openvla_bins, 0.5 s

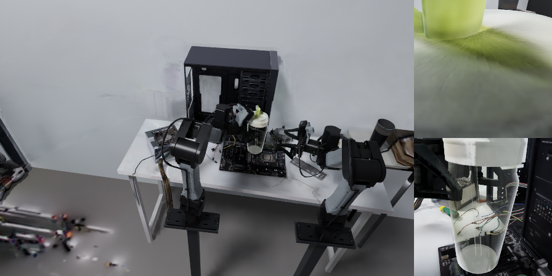R 321 4 1154, -88 -27 39, 47 -58 67, 97. L 212 -44 1186, 94 -4 33, 29 58 -76, 76. Camera 979, 0 -74 -67

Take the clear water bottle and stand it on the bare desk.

128 128 128 128 128 128 255 132 129 127 129 130 131 170
